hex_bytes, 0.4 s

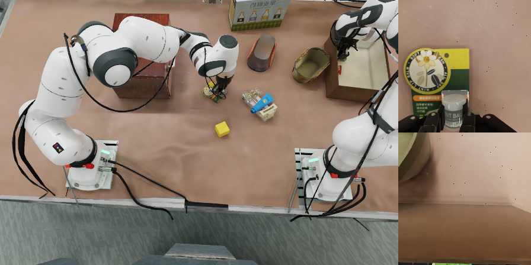R 725 1057 820, -1 100 0, 14 0 99, 51. L 109 1057 605, 0 100 0, 68 0 74, 25. Camera 1080, 0 94 34, 100 0 0

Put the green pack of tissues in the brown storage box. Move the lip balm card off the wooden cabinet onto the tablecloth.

7FC7F98057FC7FF801DEF8018017FA800800800FFD
